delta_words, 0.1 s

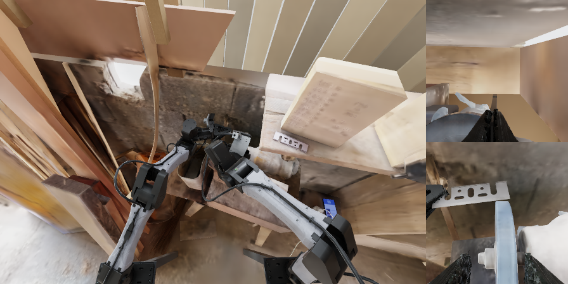R 112 598 316, 34 56 76, 92 -2 -40, 38. L 81 652 439, 99 -4 16, -5 -100 2, 4. Camera 785, 1 87 50, 100 -1 0

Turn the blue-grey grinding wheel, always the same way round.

R right 6 down 9 away 30 tipright 2 open 1 L right 1 up 2 near 1 tipaway 0 close 4
